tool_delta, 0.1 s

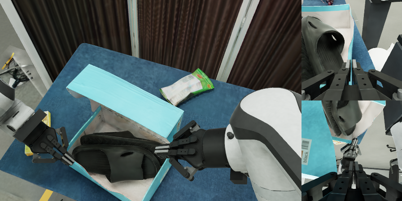R 29 563 225, -80 57 18, -20 3 -98, 2. L -240 756 277, 69 59 -42, -52 1 -85, 3. Camera 859, 0 84 54, 100 0 0

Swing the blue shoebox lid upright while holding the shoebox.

R498493500498500502499 L498499499499500500497
